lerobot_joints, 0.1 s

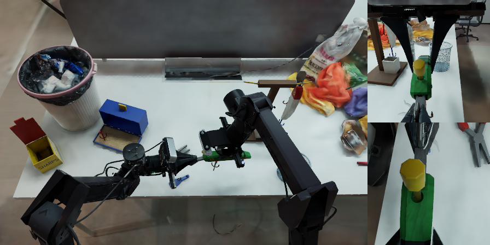R joints 21 120 123 -88 -18 -81, 373 -99 159, -8 30 -95, 97 23 -2, 24. L joints -26 108 47 57 50 4, 352 -10 158, 25 -97 -4, -97 -25 3, 3. Camera -1 6 867, 57 2 -82, 5 -100 1
{"right_j1.pos": 21.2, "right_j2.pos": 120.5, "right_j3.pos": 123.2, "right_j4.pos": -88.2, "right_j5.pos": -17.8, "right_j6.pos": -80.8, "right_grip.pos": 27, "left_j1.pos": -26.4, "left_j2.pos": 108.1, "left_j3.pos": 46.9, "left_j4.pos": 57.1, "left_j5.pos": 50.2, "left_j6.pos": 3.6, "left_grip.pos": 3}

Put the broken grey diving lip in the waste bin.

{"right_j1.pos": 21.2, "right_j2.pos": 120.5, "right_j3.pos": 123.2, "right_j4.pos": -88.2, "right_j5.pos": -17.7, "right_j6.pos": -80.8, "right_grip.pos": 0, "left_j1.pos": -25.3, "left_j2.pos": 107.1, "left_j3.pos": 45.5, "left_j4.pos": 56.9, "left_j5.pos": 51.3, "left_j6.pos": 3.7, "left_grip.pos": 0}
